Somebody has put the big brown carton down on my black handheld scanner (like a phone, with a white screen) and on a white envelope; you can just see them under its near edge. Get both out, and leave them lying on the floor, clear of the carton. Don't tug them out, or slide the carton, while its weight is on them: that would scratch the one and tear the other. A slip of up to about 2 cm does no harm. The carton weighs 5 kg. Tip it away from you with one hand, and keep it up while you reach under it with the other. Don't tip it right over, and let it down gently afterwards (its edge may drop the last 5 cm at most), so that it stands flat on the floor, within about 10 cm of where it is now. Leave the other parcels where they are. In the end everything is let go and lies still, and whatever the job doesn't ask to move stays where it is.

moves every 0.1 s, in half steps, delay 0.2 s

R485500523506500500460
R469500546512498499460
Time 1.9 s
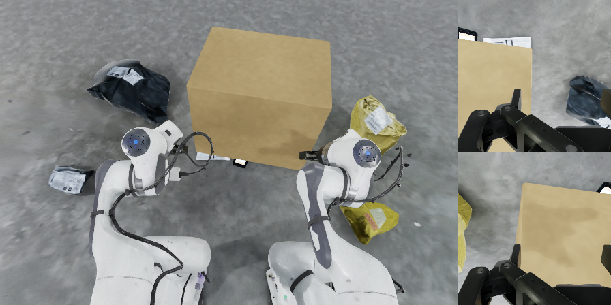C558 R580706376500587549400497505088e561664227 L446706384503587548400500506088e449663233

R452500571518498499460
R441504584518498499460
R438506590518498501460
R454506569512500501460
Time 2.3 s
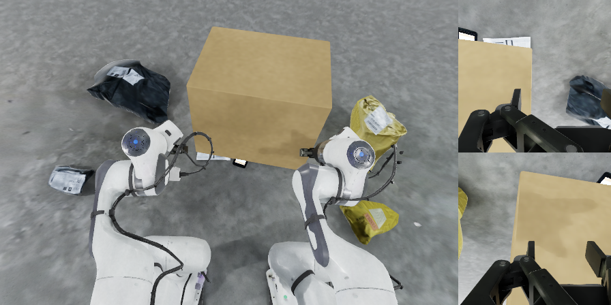C558 R576705383501583556400499503048e562662229 L446706384503587548400500506088e449663233

R456506571512500503460
R455502573516500503474
R447498584518498503489
R454502565514500503500
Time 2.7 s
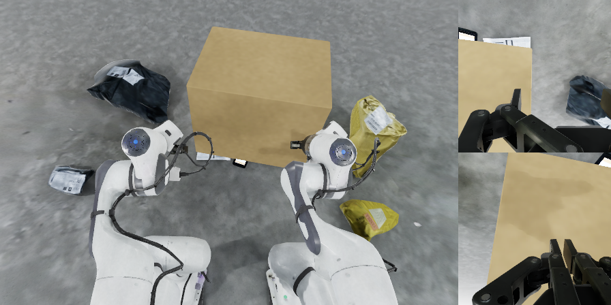C558 R569705393500578562400500501001e564656235 L446706384503587548400500506088e449663233

R452504569514500503500
R453502575516500501500
R445498584518500501500
R456500569512500503500
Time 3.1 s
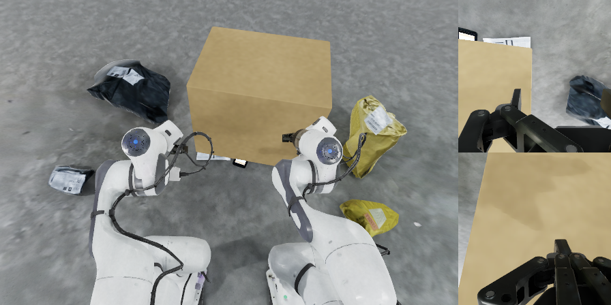C558 R562705403500573569400500500000e564650243 L446706384503587548400500506088e449663233

R457500575514500503500
R459494583516500503500
R467492572514500503500
R482496565506502502500
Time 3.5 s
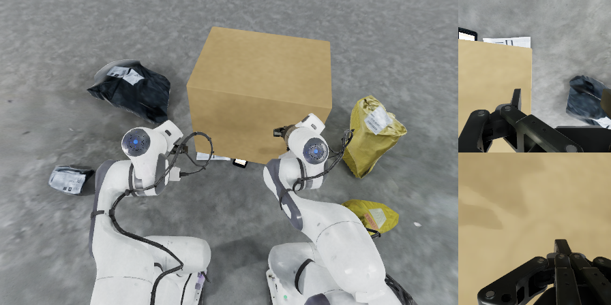C558 R555706411499567575400501498000e562645252 L446706384503587548400500506088e449663233

R498496562
R510484560
R512476559
R514466557
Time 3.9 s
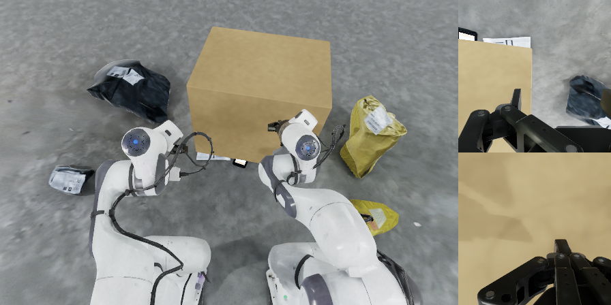C558 R552706418498565576400501497000e561641260 L446706384503587548400500506088e449663233

R514458555
R516456555 L509520511
R516446559 L517540523502502500500
R519434571 L528562536
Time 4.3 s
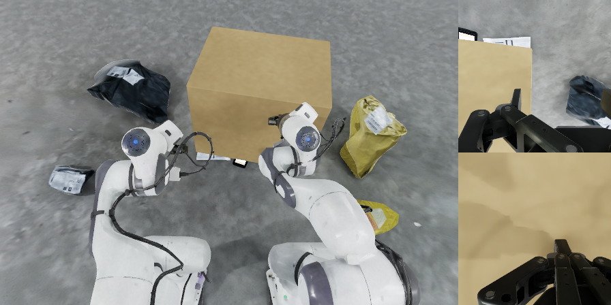C558 R553704422499566575400501498000e561640264 L446706384503588548400500506088e449663234

R521422585508502501500 L539578546504504500500
R524416591512500501500 L541572544
R527406603514500501500 L545574545504504498500
R527398613514500501500 L547572545504504496500
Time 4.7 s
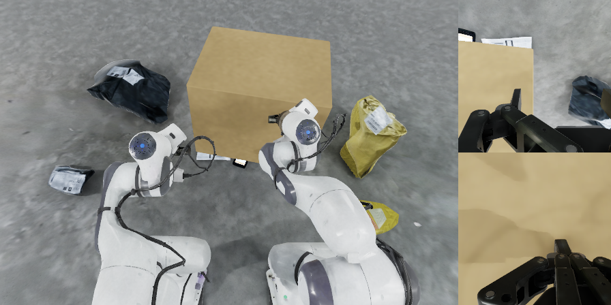C558 R553704423499569572400500498000e561639266 L449716389503587550400499508088e448659237

R527406605514500501500 L538550534
R527410603516500501500 L536544530
R527408611516500499500 L538546534502502496500
R530404618514500499500 L543558541504502496500
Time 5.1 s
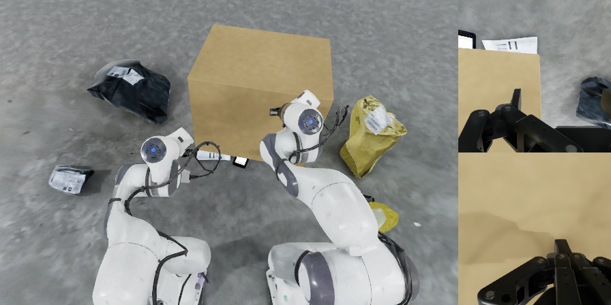C558 R554698429499569572400500498000e562638269 L453725394504586551401499510088e448653244

R527414609514500499500 L538550534
R527418609514500499500 L536548530
R530414618512500499500 L538552534502502496500
R532412628512500499500 L545560541
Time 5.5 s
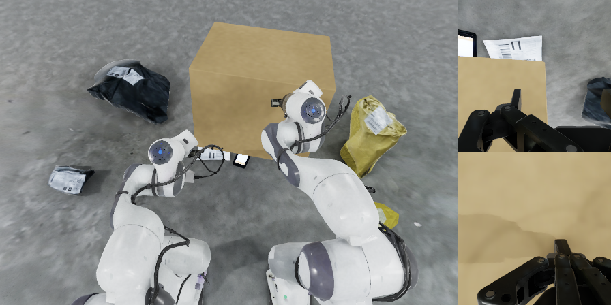C558 R556692435499568573400500498000e562637274 L456732398505585552401499512088e447648252

R529422614510500499500 L538550532
R529424614512500499500 L536550530500502496500
R532426620510500499500 L536552534502502496500
R532426628510500499500 L543558541504502496500
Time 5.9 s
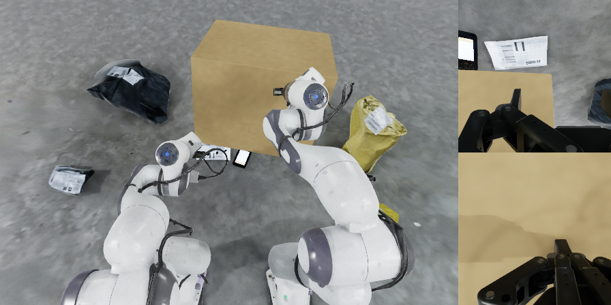C558 R557686444499568574400500499000e562636281 L460740402506585553401498513088e448643263

R535424634510500499500 L545564543504502496500
R537424642510500499500 L547574545
R537428648510500499500 L547580547502502496500
R537434642508500499500 L545574549
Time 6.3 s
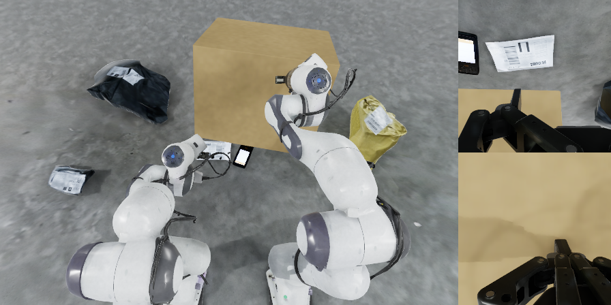C558 R560679454499567574400500499000e563636290 L464748406507583555401498515088e450638276

R537440642508498499500 L545576553502502496500
R537446640506498500500 L548578557502502496500
R534454628506500500500 L541570553
R532462620 L539572554502500496500
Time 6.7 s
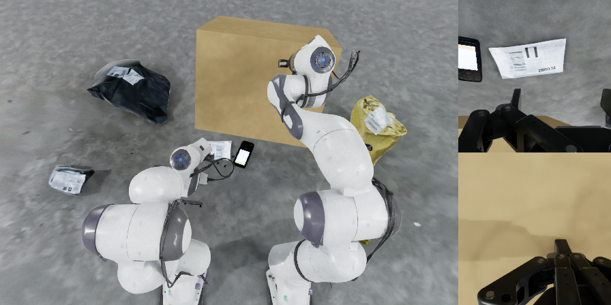C558 R563672467499566575400500498000e563637302 L469759411509583556402498518088e453636295

R531470606 L533568552504500496500
R528476594 L525560551
R523482579 L519550543
R523488571 L514542537502500500500
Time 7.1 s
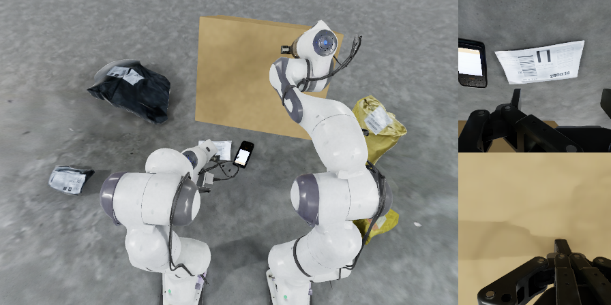C558 R565667479499565576400500499000e564640313 L475769417511582556402500519088e457638312

R520490563 L514532533
R520492557 L514524527
R519494551 L511520523
R517496547 L513516521
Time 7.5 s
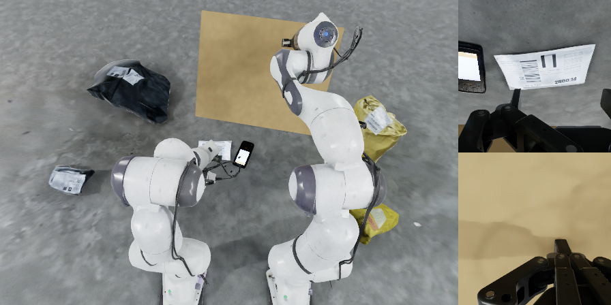C558 R566665484499565576400500499000e564642319 L476775421511582556402501519088e458641323

R517498545 L513516519
R517498543 L515514519504502502500
R517498541 L515516517
R516500537 L511512515
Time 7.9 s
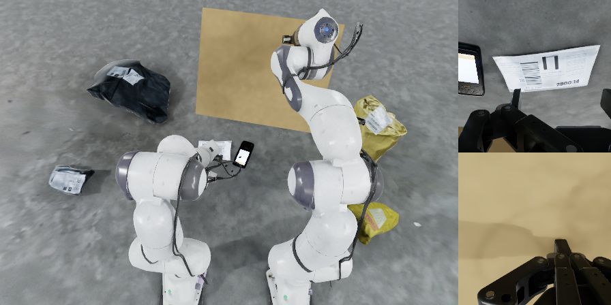C558 R567664487499565576400500499000e564643322 L477778422511582556402501519088e459643327

R514502531 L509508511
R514502527 L507502510
R513504523 L507498510
R511504521 L506496508
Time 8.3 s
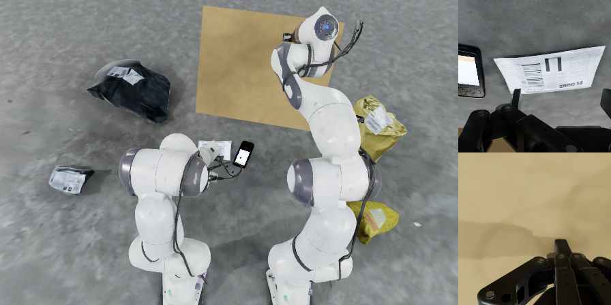C558 R567663489500564577400500499000e564644324 L478780423512582556402501519088e460644329

R511504521 L506498508
R511504521 L506498506
R511504521 L504500504
R511504521
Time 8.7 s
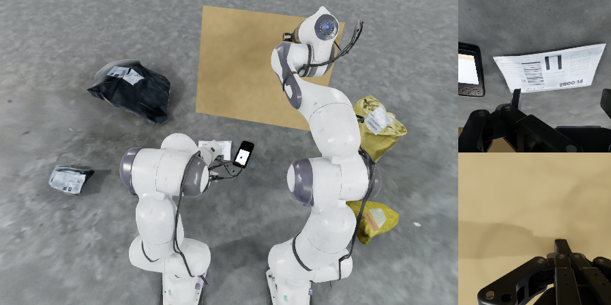C558 R567663489500564577400500499000e564644324 L479779424511581557402500519088e460644330

R511504521
R511504521
R511504521
R511504521
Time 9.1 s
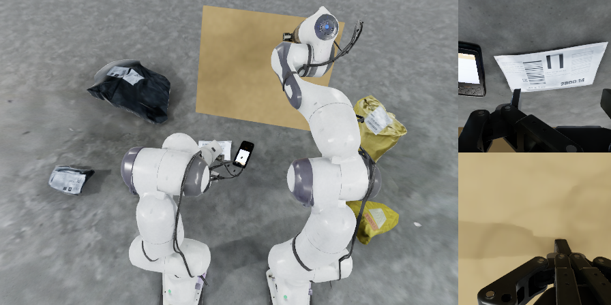C558 R567663489500564576400500499000e564644324 L479779424511581557402500519088e461645331

R511504521
R511504521 L501510522502498500500
R511504521 L505522546504496500500
R511504521 L511536571504494500500
R511504521 L518548587506494500500
R511504521 L518554593506494500500
R511504521 L516556597506492500500
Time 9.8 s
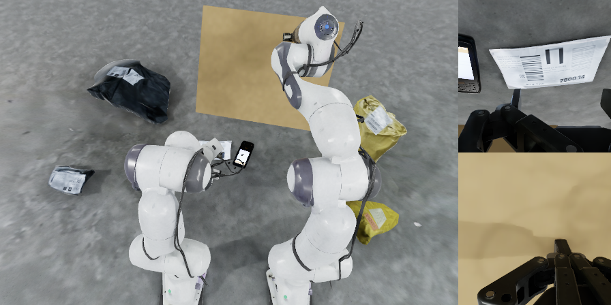C558 R567663489500564576400500499000e564644324 L480781431510580559401500517088e462649336

R511504521 L512554597506492500500
R511504521 L510550600506492500500
R511504521 L510546600508492499500
R511504521 L508544600508492499500
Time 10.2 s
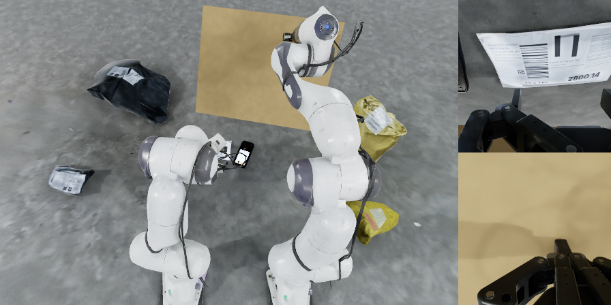C558 R567663489500564576400500499000e564644324 L483789444508579561401500513088e466658347

R511504521 L508538592508492501500
R511504521 L508534592506494502500
R511504521 L508530592
R511504521 L505530580
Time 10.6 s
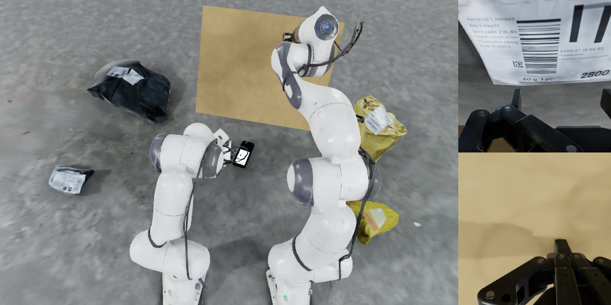C558 R567663489500564576400500499000e564644324 L484796457506576564400500509088e470667356

R511504521 L500532566
R511504521 L495536550
R511504521 L494540538
R511504521 L493530518
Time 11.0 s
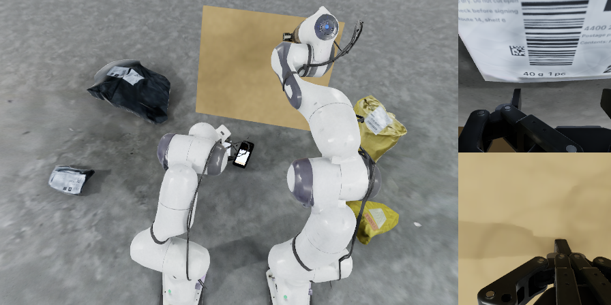C558 R567663489500564576400500499000e564644324 L486800466506576565400500509088e472674360

R511504521 L490518501
R511504521 L482506471494502500500
R511504521 L478504441490504501500
R511504521 L472504412486506503500
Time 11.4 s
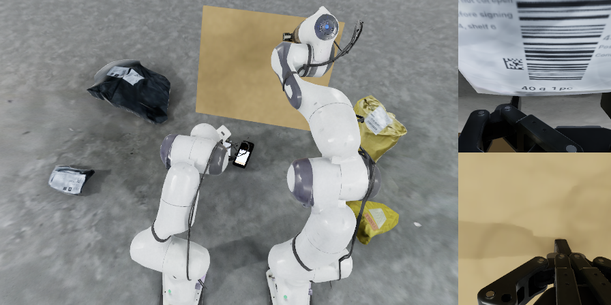C558 R567663489500564576400500499000e564644324 L486804468506575566400500509088e473677362

R511504521 L467504386480508503500
R511504521 L466504380478510503500
R511504521 L468506370476512504500
R511504521 L467506364476514502500
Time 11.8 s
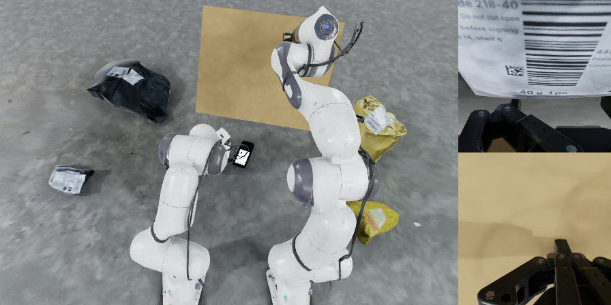C558 R567663489500564577400500499000e564644324 L484804461505577564400499509088e471674361

R511504521 L470506372476514502500
R511504521 L470506368476514502500e463436456
R511504521 L469506364474512502500e467438454
R511504521 L472506372476510502500
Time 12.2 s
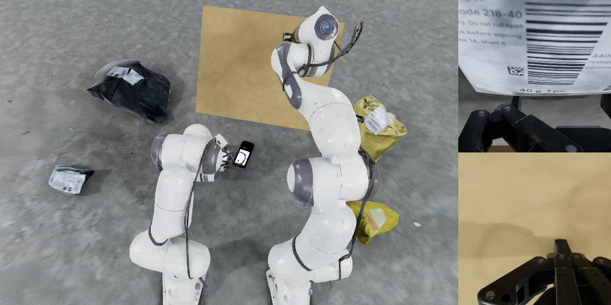C558 R567663489500564576400500499000e564644324 L481804448507581559401499514088e468668357

R511504521 L471506366474508502500
R511504521 L471506362474508502500
R511504521 L472506368474508500500
R511504521 L471506366474508500500
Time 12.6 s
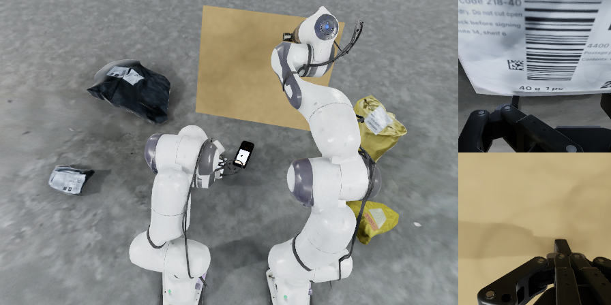C558 R567663489500564576400500499000e564644324 L478804436508584553402498518088e465663353

R511504521 L472506368474508500500
R511504521 L481482397482508499500
R511504521 L489456427490508497500
R511504521 L523428458498510496500
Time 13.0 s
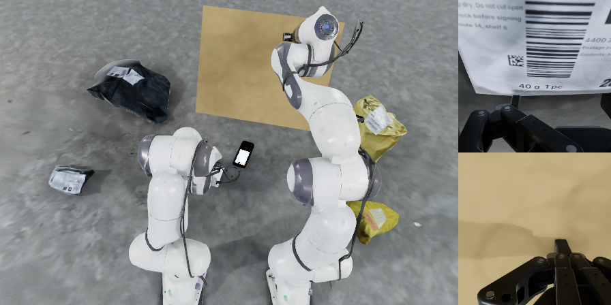C558 R567663489500564576400500499000e564644324 L475804424508588547402498521088e463658349

R511504521 L551406483504512494500
R511504521 L578416491502514496500
R511504521 L592434490500514496500
R511504521 L589456486498512498500
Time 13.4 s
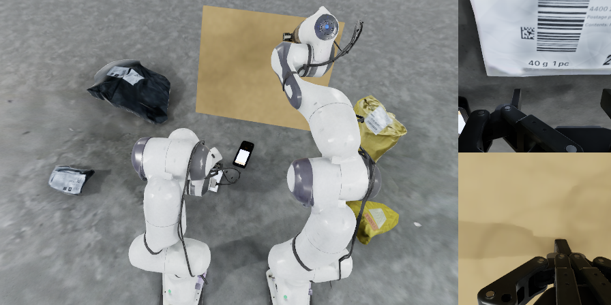C558 R567663489500564576400500499000e564644324 L480796423512586549403499525088e462653344

R511504521 L590468490498510498500
R511504521 L590474496498508498500
R511504521 L586476503498506500500
R511504521 L580476505498506500500
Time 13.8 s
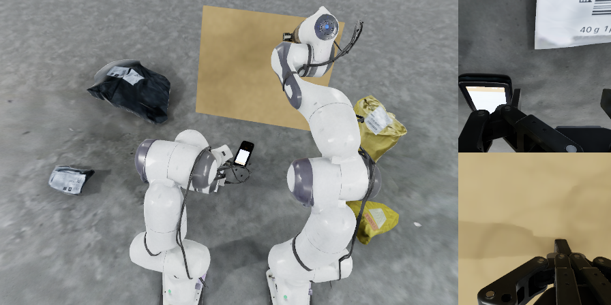C558 R567663489500564576400500499000e564644324 L495791423517586549405500533088e467651339

R511504521 L573478507498508500500
R511504521 L561482506498506500500
R511504521 L545484507498506502500
R511504521 L528490506
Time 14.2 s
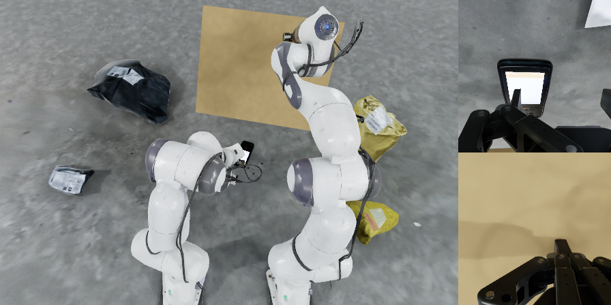C558 R567663489500564576400500499000e564644324 L508789424519585548407501536088e472651337

R511504521 L522492505
R511504521 L518494505
R511504521 L514496505498502502500
R511504521 L514496505
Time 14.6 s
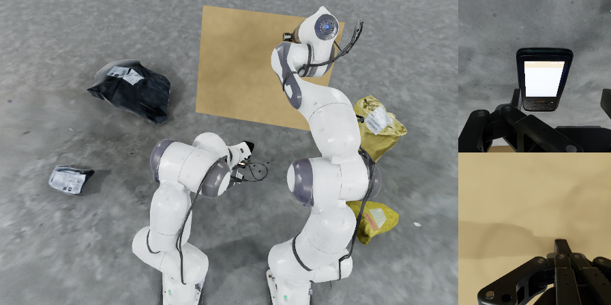C558 R567663489500564576400500499000e564644324 L513788424520585548407500538088e475651336

R511504521 L512498505
R511504521 L512498505498502502500
R511504521 L512498505
R511504521 L508500503
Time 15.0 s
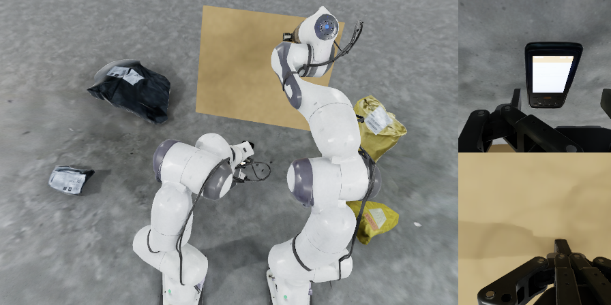C558 R567663489500564576400500499000e564644324 L517787425520585548408500539088e477651335

R511504521
R511504521 L496502502
R511504521 L494502502
R511504521 L492502503
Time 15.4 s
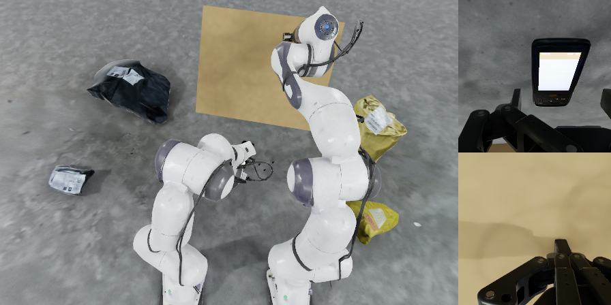C558 R567663489500564576400500499000e564644324 L518787425521585548408500539088e477651335

R511504521 L494500502
R511504521
R511504521
R511504521
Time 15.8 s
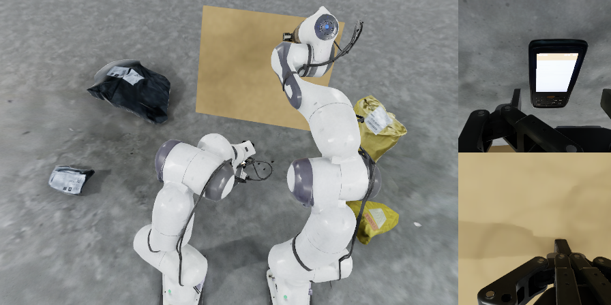C558 R567663489500564576400500499000e564644324 L517787425520586547408500539088e478651335

R511504521
R511504521
R511504521
R511504521 L505516514494502502500
R511504521 L512534529486502505500
R511504521 L517550547482502507500
R511504521 L522564561481500509500
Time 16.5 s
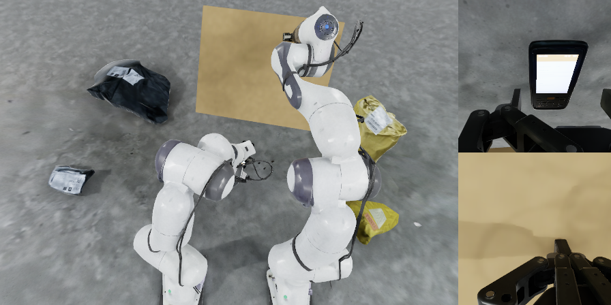C558 R567663489500564577400500499000e564644324 L518788425519587544408500540088e478652336

R511504521 L522568557488500507500
R511504521 L521568549494500504500
R511504521 L517566539
R511504521 L512564533
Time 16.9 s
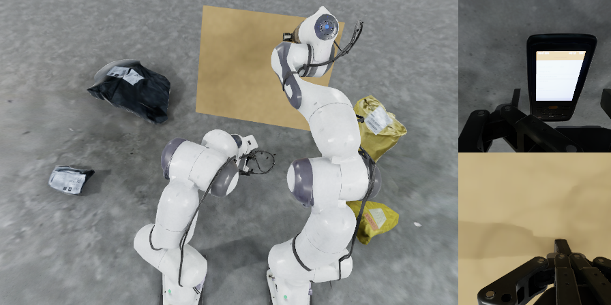C558 R567663489500564576400500499000e564644324 L521795432516591537408500540088e481657340

R511504521 L508544526
R511504521 L505526520
R511504521 L503512514
R511504521 L501504510
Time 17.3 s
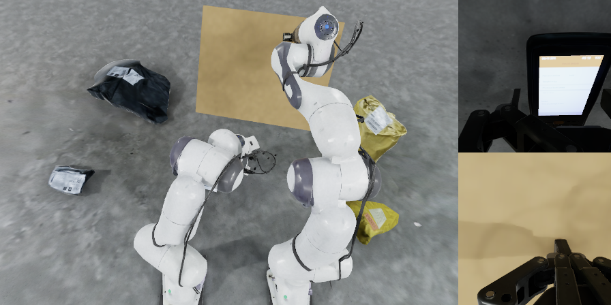C558 R567663489500564577400500499000e564644324 L522803435515592536408499540088e485662345

R511504521 L498502506
R511504521 L498504504
R511504521 L500504502
R511504521
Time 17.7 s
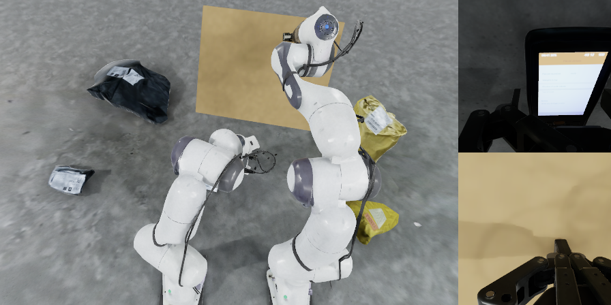C558 R567663489500564577400500499000e564644324 L522803436516592537408500540088e485663346

R511504521 L502502500500502500460
R511504521 L502500500500502500460
R511504521 L500500500500502500460
R511504521 L500500500500502500460
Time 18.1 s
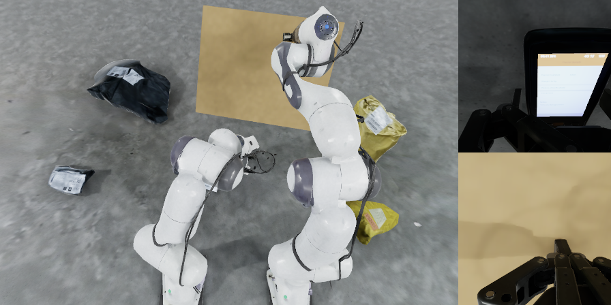C558 R567663489500564577400500499000e564644324 L522803437516591537408500539074e484663347

R511504521 L500500500500502500460
R511504521 L500500498500502500460
R511504521
R511504521
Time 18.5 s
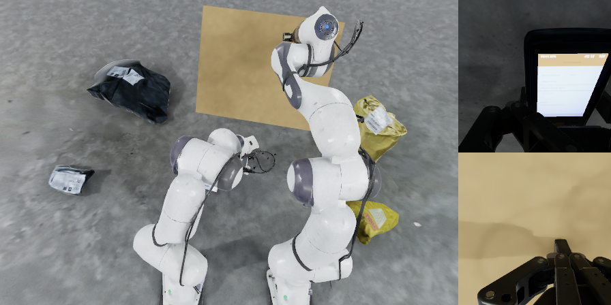C558 R567663489500564577400500499000e564644324 L522803437516591537408501539074e484663347

R511504521
R511504521
R511504521 L497478488
R511504521 L496454476
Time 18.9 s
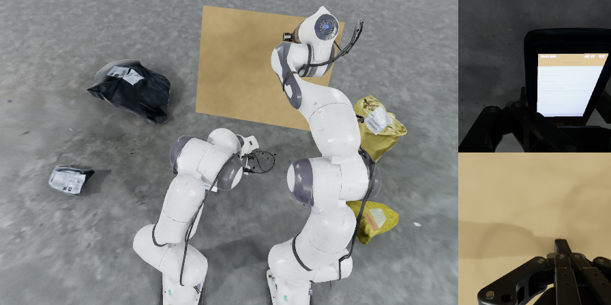C558 R567663489500564576400500499000e564644324 L522803437517591537408500540074e484663347

R511504521 L495450446500502500490
R511504521 L491448418500506500490
R511504521 L490448402500508500490
R511504521 L487454389500508500490
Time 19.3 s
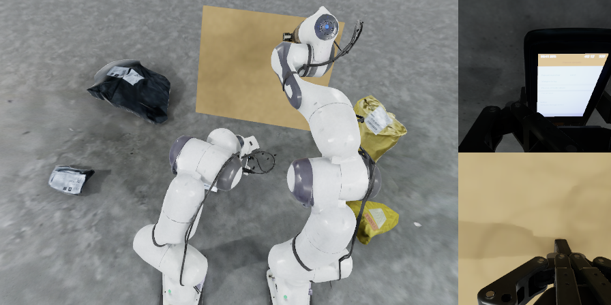C558 R567663489500564576400500499000e564644324 L522802434517591537409500541074e483662345

R511504521 L485458385500510500490
R511504521 L483464383502510502490
R511504521 L481466383502510502490
R511504521 L479466385502510502490
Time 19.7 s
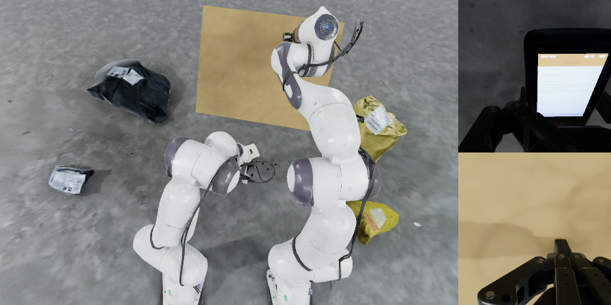C558 R567663489500564577400500499000e564644324 L522800420519592535411501545074e481656340

R511504521 L481466385502510500490
R511504521 L483464385502512500490
R511504521 L481464389502510500490
R511504521 L480466399502508500490
